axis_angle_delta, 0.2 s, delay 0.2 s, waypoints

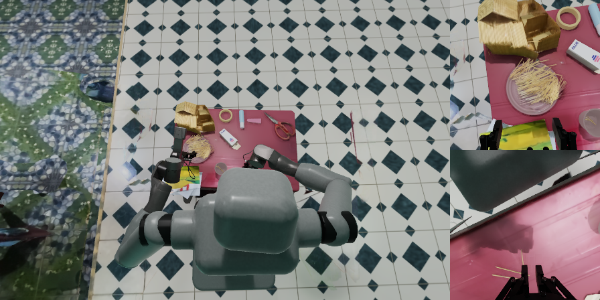R 297 -80 46, -2 6 -100, 47 88 4, 11. L 364 233 188, 56 -9 -83, -16 -99 0, 70. Camera -26 57 1344, 32 -1 -95, -1 -100 0

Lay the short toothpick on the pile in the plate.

right position: 0.0 -1.1 -2.0; rotation: -0.47 -0.10 0.87 6.4; gripper: 1.1
